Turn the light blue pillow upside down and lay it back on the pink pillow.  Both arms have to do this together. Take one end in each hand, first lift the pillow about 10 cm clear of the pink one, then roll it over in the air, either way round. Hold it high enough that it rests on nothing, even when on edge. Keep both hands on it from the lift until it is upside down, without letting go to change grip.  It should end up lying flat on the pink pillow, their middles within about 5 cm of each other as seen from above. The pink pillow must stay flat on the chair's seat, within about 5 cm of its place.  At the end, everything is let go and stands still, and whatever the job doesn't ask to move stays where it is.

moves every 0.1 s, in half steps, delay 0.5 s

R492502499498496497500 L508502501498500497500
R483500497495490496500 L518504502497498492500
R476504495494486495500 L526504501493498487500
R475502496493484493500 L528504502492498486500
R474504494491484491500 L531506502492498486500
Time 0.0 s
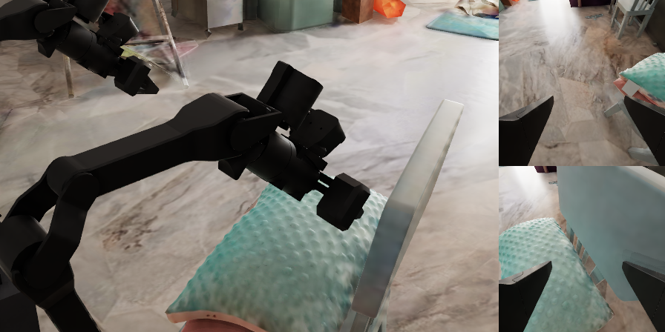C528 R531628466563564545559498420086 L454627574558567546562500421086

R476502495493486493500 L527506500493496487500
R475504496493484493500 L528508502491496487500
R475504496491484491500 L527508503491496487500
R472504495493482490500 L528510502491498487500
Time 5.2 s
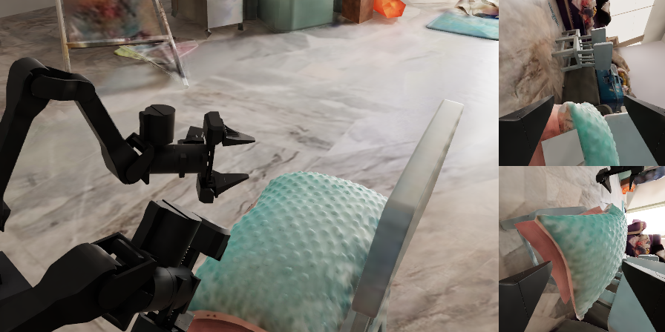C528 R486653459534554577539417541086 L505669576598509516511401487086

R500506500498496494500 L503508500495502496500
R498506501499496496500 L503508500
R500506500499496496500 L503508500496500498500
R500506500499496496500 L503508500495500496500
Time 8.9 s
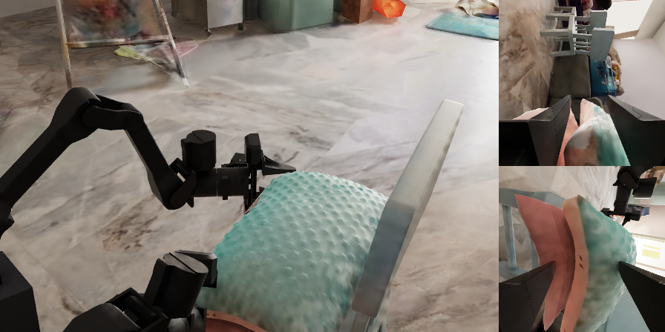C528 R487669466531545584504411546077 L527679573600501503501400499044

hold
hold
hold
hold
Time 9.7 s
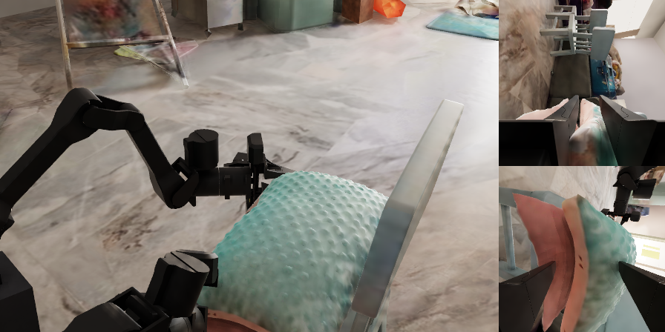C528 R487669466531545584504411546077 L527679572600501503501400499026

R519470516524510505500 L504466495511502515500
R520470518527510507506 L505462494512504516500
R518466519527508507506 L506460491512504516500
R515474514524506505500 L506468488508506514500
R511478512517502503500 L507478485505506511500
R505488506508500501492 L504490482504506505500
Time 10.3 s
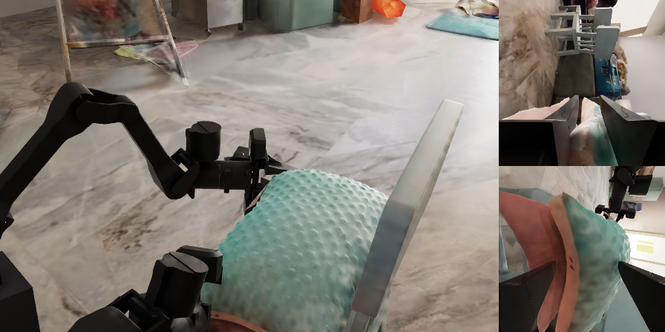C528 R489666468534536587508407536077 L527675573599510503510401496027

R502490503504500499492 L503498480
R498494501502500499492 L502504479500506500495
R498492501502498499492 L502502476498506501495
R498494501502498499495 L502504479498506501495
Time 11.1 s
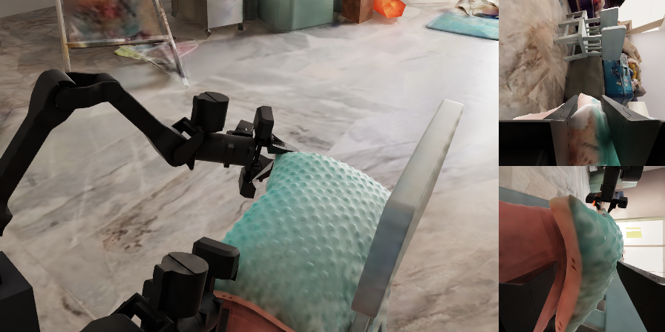C528 R493663470538527589516404522063 L527668575598520506520403489026

R498492501503498498492 L505502476500506500495
R498490501503498498492 L506500474499508498506
R500490503502498499495 L507500475497508500500
R498490504502498496492 L505502476498508501500
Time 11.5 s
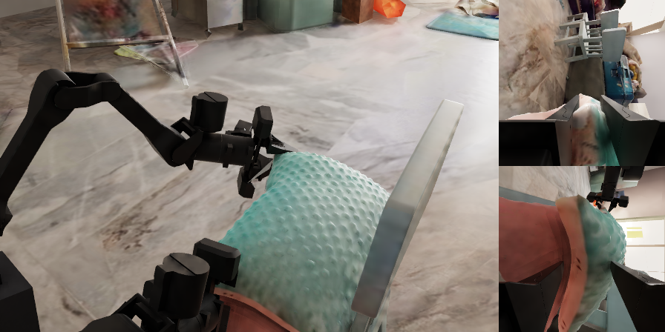C528 R493663470537527589516404522057 L527668576598520507520403489024

R498490504502498496492 L507502475500508500500
R497490502502498499495 L507502475500508500500
R497490502502498499492 L506502474500508500500
R498488504503498498495 L504500475500508500500
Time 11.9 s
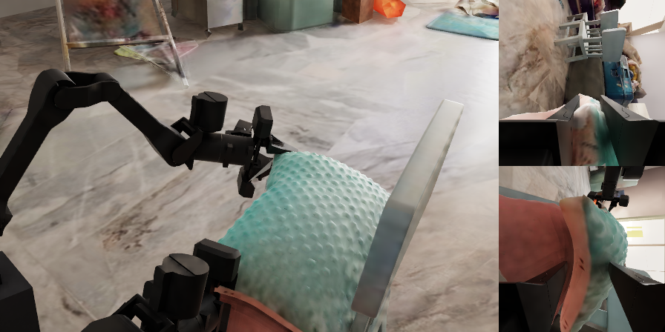C528 R494663470538527589517404522047 L526668576598520507520403489023

R498490504503498498495 L506502474500508500500
R500490503503498498492 L506500474498508501500
R500490503503498498495 L506502474498508501500
R497492502502498499495 L507500473500508500500
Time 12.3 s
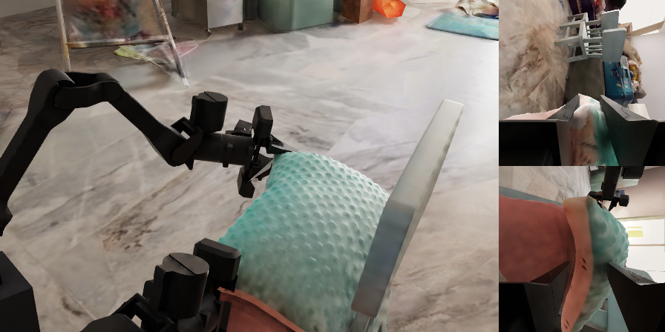C528 R494663470538527589517404522043 L527668576598520507520403490023

R497492502500498497492 L507500473500508500500
R498490504502498496495 L507500473500508500500
R498492504502498499495 L506500474500508500500
R498490504502498499495 L506500474500508500500
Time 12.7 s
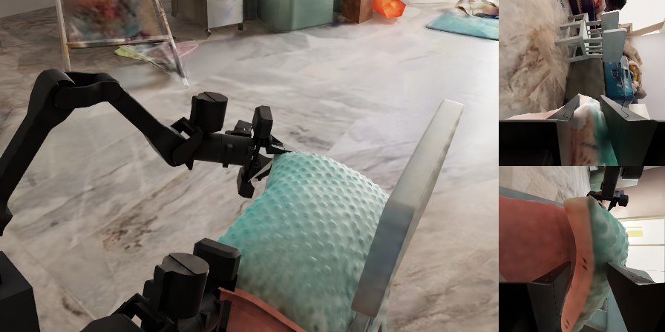C528 R494663470538526589516404521040 L526669576598520508521403490023

R498490501503498498506 L506500474499510498500
R497490502 L507500473499510498500
R498492501 L506500471500508500500
R498492504 L506500474500508500500
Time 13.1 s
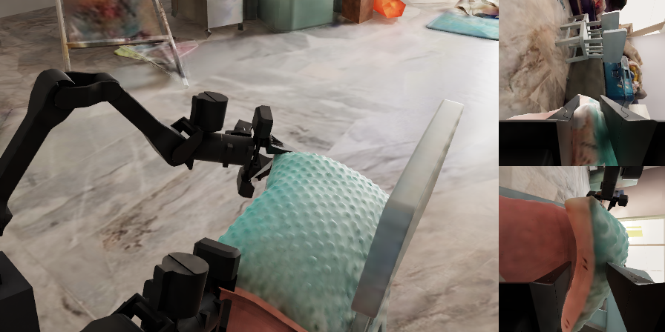C528 R494663470538526589516404521039 L526668577598520508521403490023

R498492504 L507500473500508500500
R498492504 L507502473498508501500
R497492502 L506500471498508501500
R497490502 L506500474500508500500
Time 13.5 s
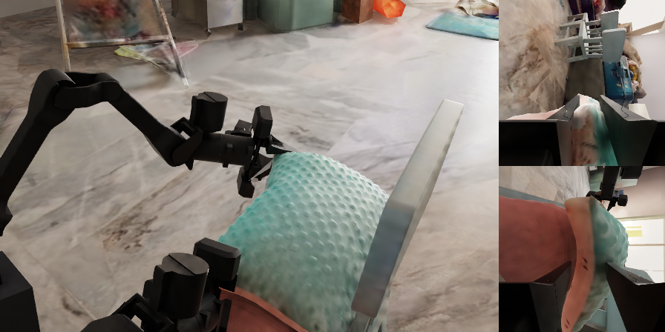C528 R494663470538526589517404521039 L526668576598520507520403489023

R497492502 L505502472500510500500
R498492504 L507500473500510500500
R498492504 L507500473500508500500
R500492503 L506500474499508498500
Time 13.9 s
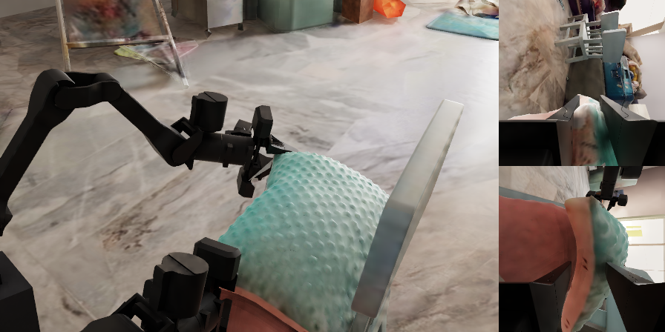C528 R494663470538526589517404521039 L526668577598520508521403489023

R498492501 L506502471497508500500
R497492502 L507500473498508501500
R497492502 L506500471500510500500
R498492504 L506500474500508500500
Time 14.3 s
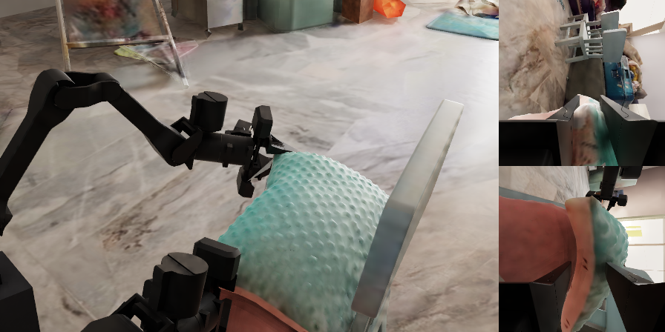C528 R494663470538526589517404521039 L526668577598520508521403489023

R498492504 L507500473500508500500
R497492502 L507498473500510500500
R497492502 L506500474497508500500
R498492504 L507500473499508498500
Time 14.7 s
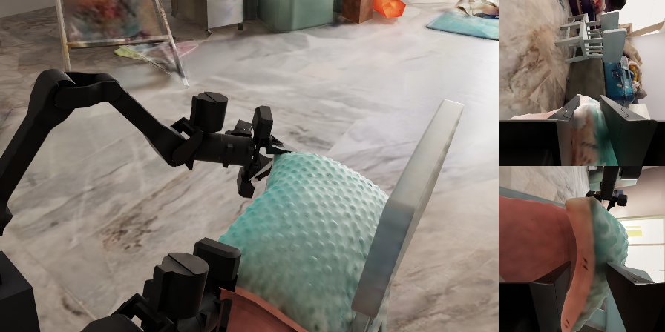C528 R494663470538526589517404521039 L526669576598520508521403489023

R498492504 L507500473500508500500
R497492502 L506500471500508500500
R497492502 L506498471498510501500
R497492502 L507500473498508501500
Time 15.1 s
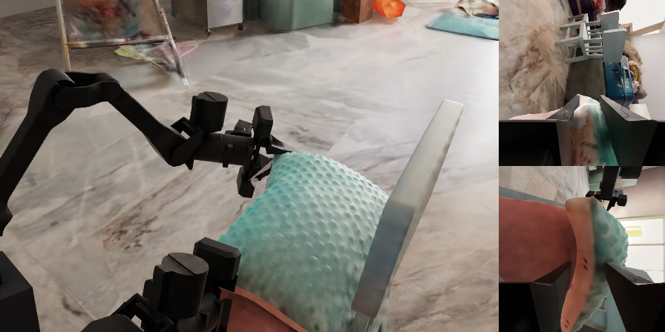C528 R494663470538526589517404521039 L526669576598520508521403489023

R498492504 L507500473499508498500
R498492504 L505500472499508498500
R498492501 L506500474500510500500
R498492501 L507500473498510501500
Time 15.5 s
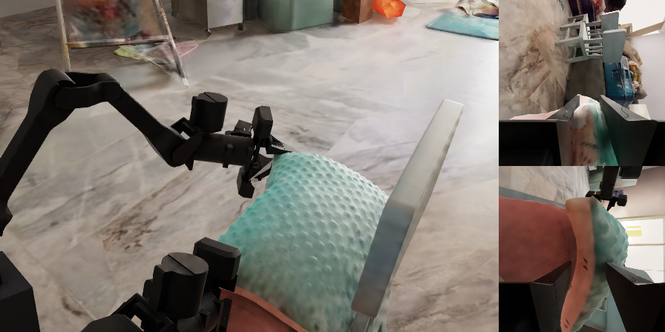C528 R494663470538526589517404521039 L526669577598520508521403489023

R498492504 L507500473498508501500
R498492504 L506500474500508500500
R497492502 L506500471500508500500
R497492502 L507500473497508500500
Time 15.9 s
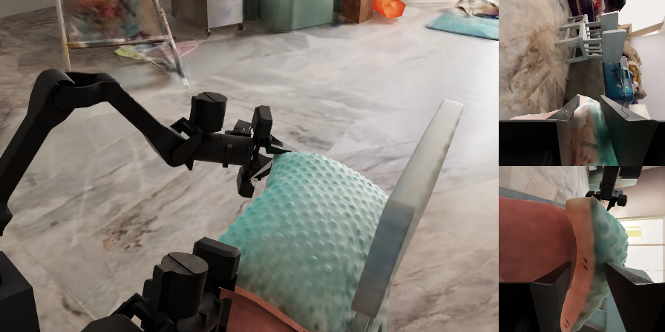C528 R494663470538526589516404521039 L526669577598520508521403489023

R498492504 L506498474499508498500
R498492504 L506500471500510500500
R497492502 L506502474500508500500
R498492501 L507500473497508500500
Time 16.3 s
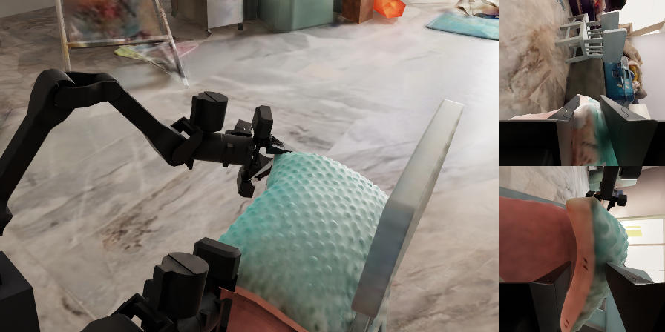C528 R494663470538526589517404521039 L526669577598520508521403489023

R497494502 L506502471498508501500
R498492504 L507500473500508500500
R498492504 L507500473500510500500
R498492504504498502514 L505502479496508505508
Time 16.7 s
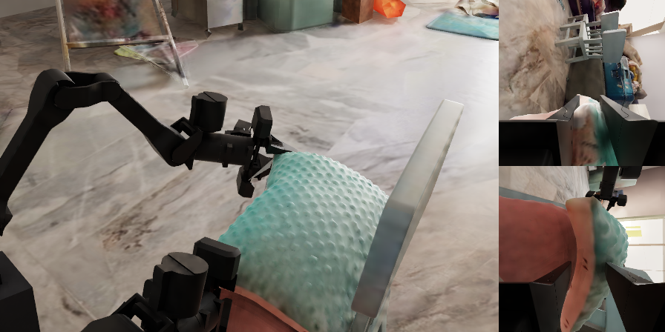C528 R494663470538526589516404521039 L526669577598520508521403489023

R498490504507500507500 L502504486493506510500
R499484508510500507500 L501508494494504512500
R500486510509498506492 L502514503494502512500
R501486509507498503492 L502512506496502508500
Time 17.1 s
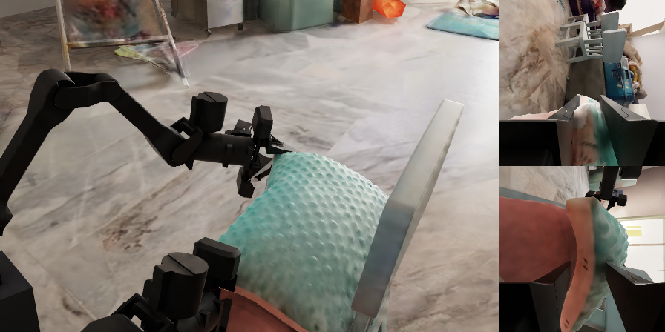C528 R494663470538526589516404521039 L526668577598520508521403489023

R502480513508496497504 L502516503492502503500
R500478517508494494507 L504520505491498501500
R501478514507496493500 L504518502491498501500
R501484514505496494510 L504516502494500502500
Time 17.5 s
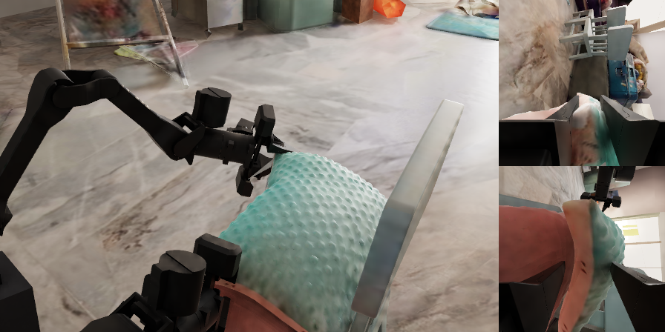C528 R494660471538521590519403515051 L526669577596526505527404492024

R503482518505496494512 L504512499494500499500
R504480516506496495505 L504510499494500499500
R503488510505498496500 L501510502
R503490510505498496513 L501508504497500502500
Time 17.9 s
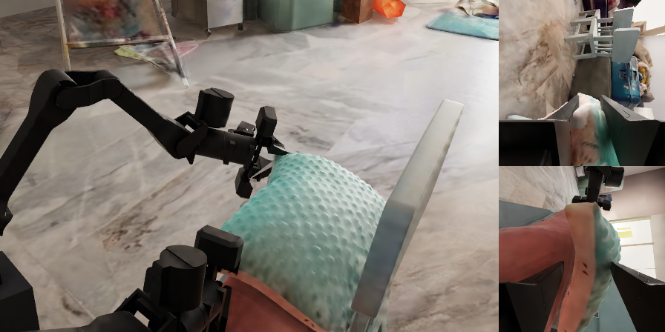C528 R494657474535516592516402511055 L526673579596529506529404498024

R504492512505498496512 L500506503
R505492514505498496505 L500504503
R505494511 L501502502499498498500
R504494509503498498500 L501504502
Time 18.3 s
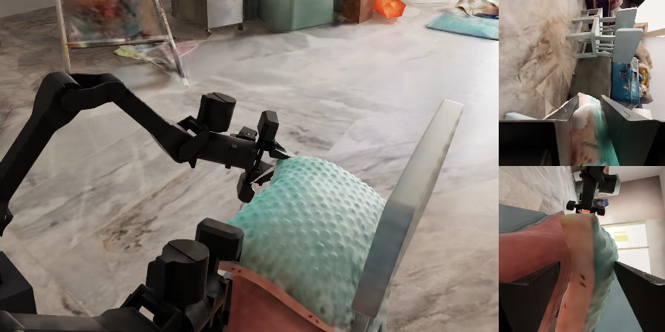C528 R494655477533513593514401509066 L527675578596529504529404501024

R502496506 L498504501
R502496506503498500506
R503498508503498500506 L500502500
R504498509
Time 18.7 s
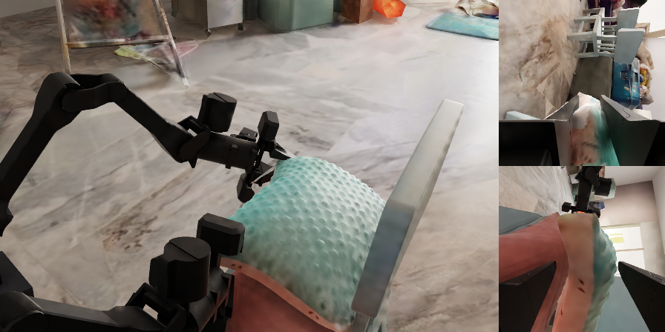C528 R495654479532510594511401506078 L527675578596529503529404502024

R503496510503498498500
R504496509
R504496509503498498500
R505498506 L500502500498500501500
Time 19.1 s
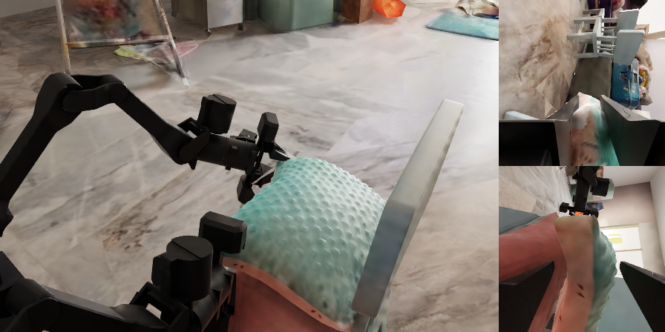C528 R496653480531508595511401505085 L527676578596529504528404503024

R503498508504498499500
R504498509
R503498510504500499500
R502500506
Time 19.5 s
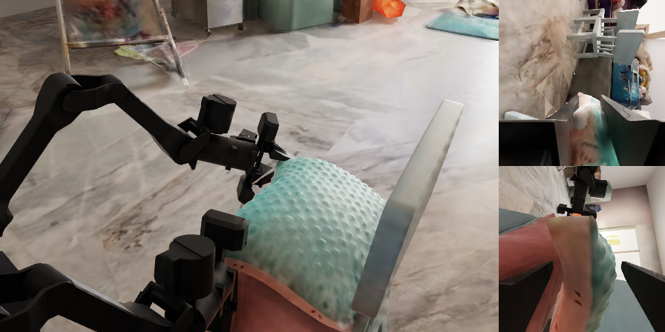C528 R496653482530507595510401504085 L527676578596528504528404503024

hold
hold
hold
hold
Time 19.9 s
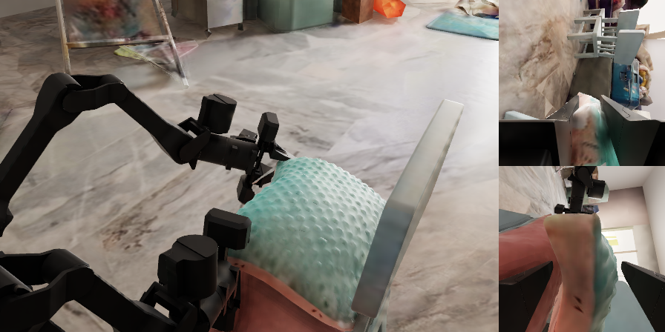C528 R497653484529504596510400502085 L527676578596529504529404503024

R502498499
R506496495
R506496495502502499500
R508496497502504499500
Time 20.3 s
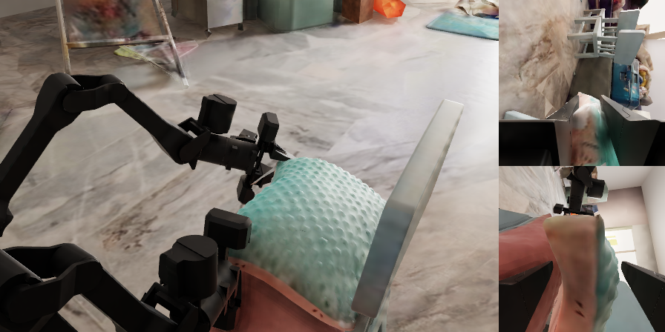C528 R497653484530503595509400501085 L527676578596529504529404503024

R506496495
R506496495500504500500
R509498496
R506498495500502497500
R510496493500504497500
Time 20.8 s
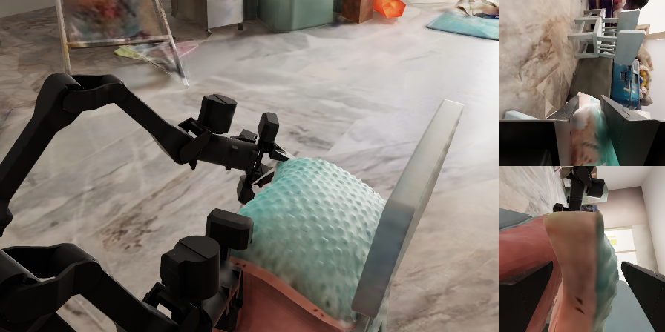C528 R498652483531503595509400500085 L527676578596529504529404503024

R505498496
R504498499502502499495
R500500500500502500495
R500498500500500500492
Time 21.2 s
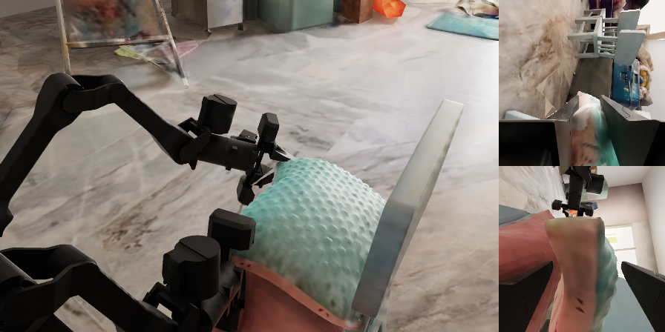C528 R500652482533503594509400500085 L527676578596529504529404503024

R500498500500500500492
R502498499500500500492
R500498500502500499492
R500498500502500499492
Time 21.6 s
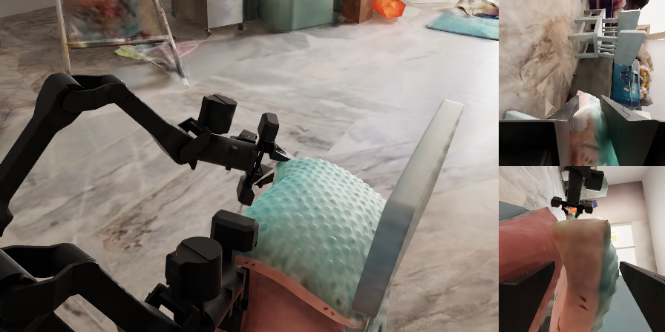C528 R500652482534502594508400499078 L527676579596529504529404503024

R500500500500500500492
R500500500500500500492
R500498500500500500492
R500500500500500500495
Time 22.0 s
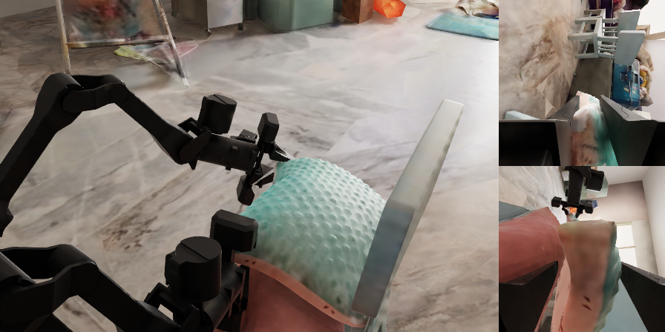C528 R500652482534503594509400500070 L527676578596529504529404503023

R501498502500500500506
hold
hold
hold
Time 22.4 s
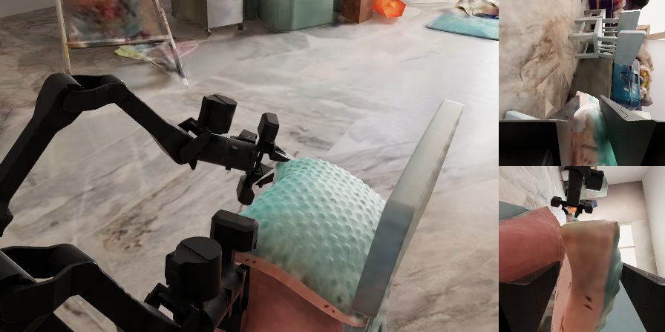C528 R500652482534503594509400500067 L527676578596529504529404503023

hold
L500500507500500500514
L503502510499498498506
L504498512
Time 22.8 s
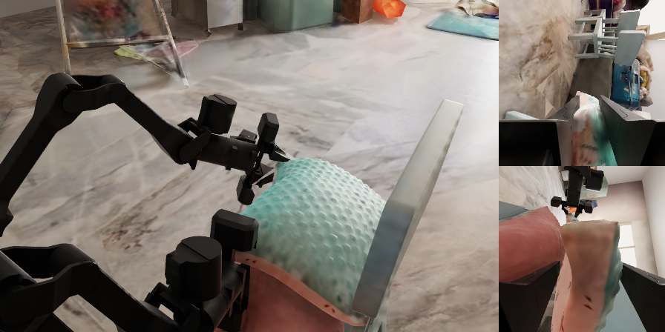C528 R500652482534503594509400500067 L527676579596529504529404503023

L504496509
L505500506
L506502505499498498500
L507500507
L507502507
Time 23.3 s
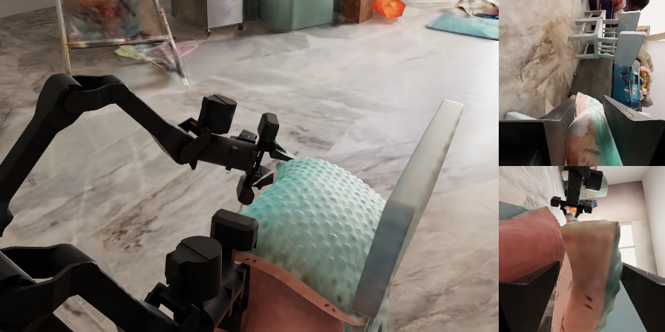C528 R500652482534503594509400500067 L527676580596529505528404504026

L507500507
L506500505
L507502503499500498495
L508500501498500497495
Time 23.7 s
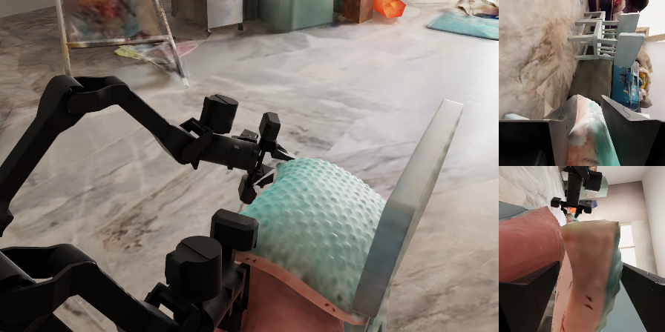C528 R500652482534503594509400500067 L528677581596528505528404505029

L508500501
L503498498499500498495
L501496494502500499494
L499498496
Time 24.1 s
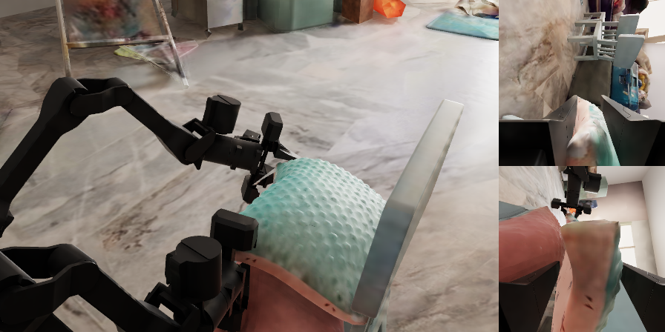C528 R500652482534503594509400500067 L530678582596528505528404505024

hold
hold
hold
hold
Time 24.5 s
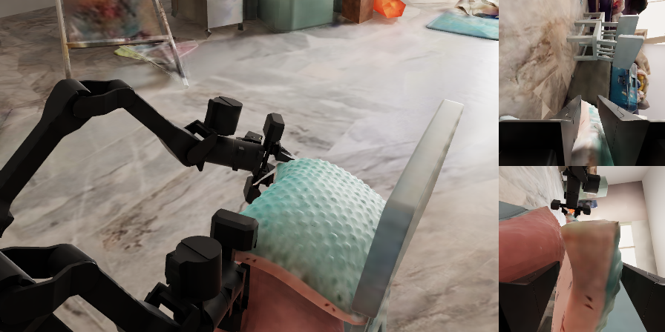C528 R500652482534503594509400500067 L530678582596527505527404506016

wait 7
R491496501500498497500 L491492501
R484492504502494496500 L486484501
R468476511506488491500 L470464507501496494500
R459462512508486487500 L462446513503494490500
R459444512514488482500 L458420513504492485500
R464434509519490479500 L458406513503492483500
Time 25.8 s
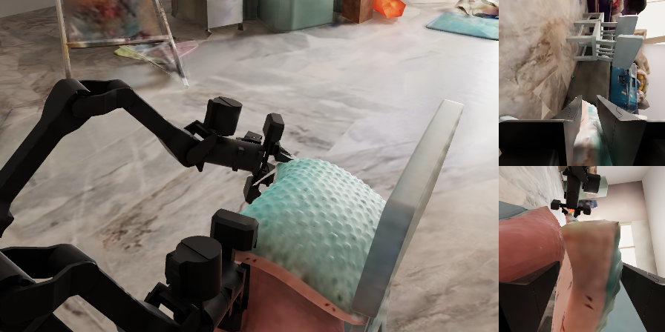C528 R500652482534503594508400500067 L530677582596527506527404506017

R471428504520492476500 L453398507503494483500
R476426500516492478500 L449398505503494483500
R477426499515494479500 L444402501503494483500
R477428499514494482500 L440404502503492483500
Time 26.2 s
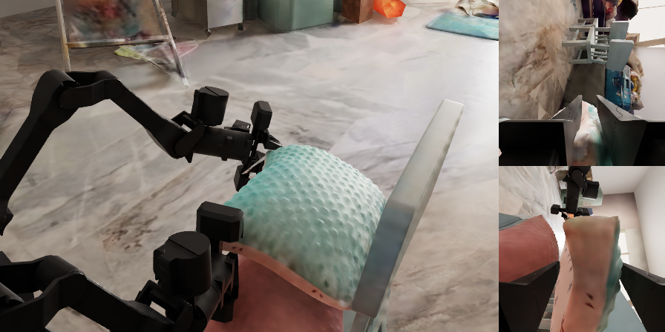C528 R493646484526496597502400495067 L523667585597522510521402504017

R483442500511496487504 L450424499502494486500
R487458499507496490500 L464446499503496490500
R493478500504498495500 L485474496
R497490500 L497494492
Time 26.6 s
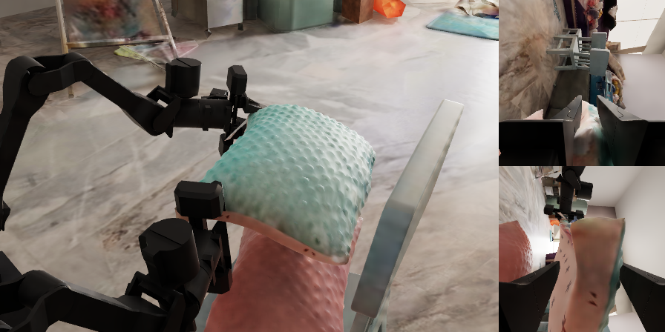C528 R488632484519481596488402483067 L513646588598509517509400502018

R497496500 L503502493
L503500493
R498496501 L503500493
L503500493
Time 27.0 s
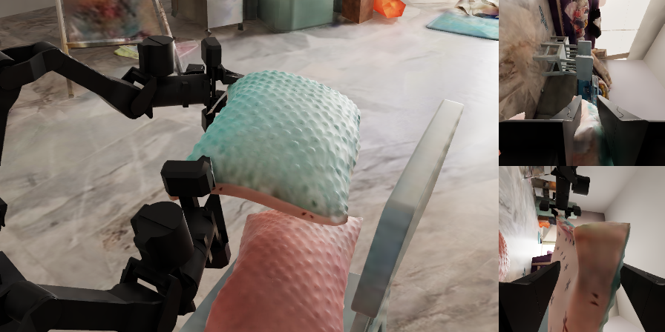C528 R485624484516474595482404477066 L505633589598501522501400500018

R500496500 L503500493
R497496500 L503500493
L503500493
R497496500502498503500 L498500494501502504500
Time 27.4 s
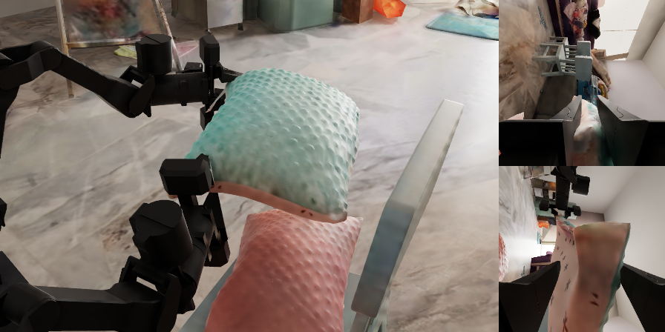C528 R485624484516475595482404477066 L505633589598501522501400501018

R497496500503496508500 L491500494501502512500
R498496497504494516500 L481498494501502519500
R496496498504492522500 L474500492502500523500
R496498498504492522500 L473498493504500522500
R495496496504494522500 L474498492502502523500
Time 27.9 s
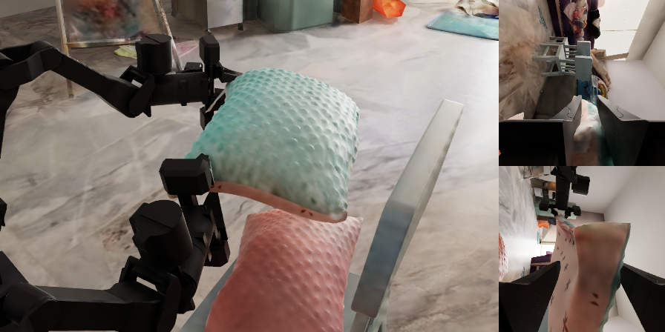C528 R485624484516474595482404477066 L505633589598502522502400501018

R496498498504494522500 L475496489500504524500
R495496496505492524500 L475500489502504526500
R499496498502494516500 L483500490502502516500
R499496498502494516500 L482498488499504516500
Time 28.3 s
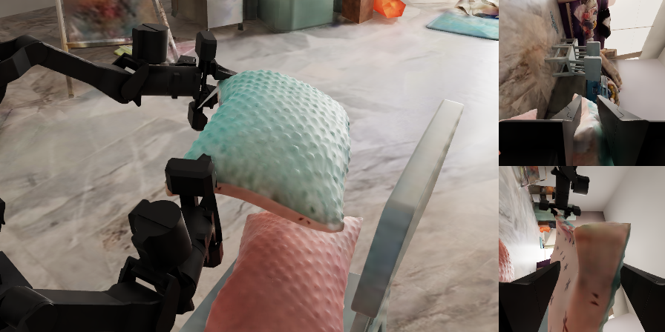C528 R485624483516475595498403475066 L499634589596516523517401499018

R496496498502494520500 L478500486498504521500
R495498496503494525500 L472496485497504527500
R497496500502496513500 L485498489499504516500
R497496500502496513500 L486498488497504517500
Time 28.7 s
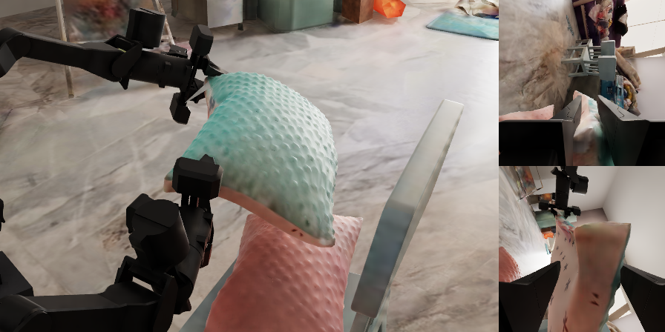C528 R485624483516475595514405473066 L494634588592531523532405498018

R496498498501494519500 L479498485496504522500
R496498498500494524500 L474496484496504525500
R496498498500494527500 L474500484496506522500
R498496497501492529500 L476494483496506518500
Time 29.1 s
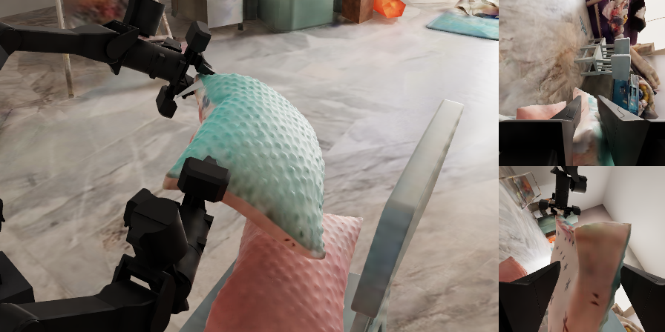C528 R485624482516476596527408472066 L488633588587544522546411499019

R498498497500494524500 L481494484495506514500
R496498498502494526500 L481494484495506511494
R494498499501494532500 L478492484495508511494
R497498500502494526500 L485492486496506508495
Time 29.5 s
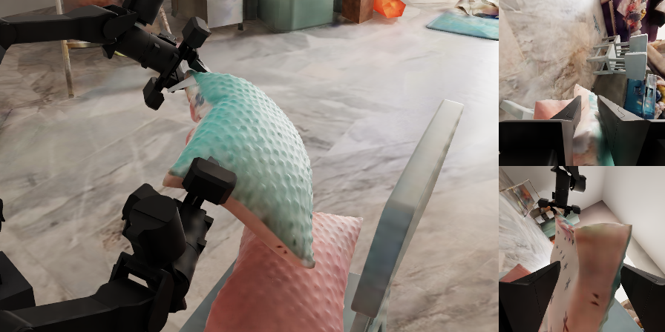C528 R485624482517478596541413473066 L483633587579558520559419500019

R497500500503494528500 L488490487496506508494
R496502498505492534500 L485488486496508508494
R496500498506492540500 L482486488496508508494
R496498498506492540500 L485484489496508508504
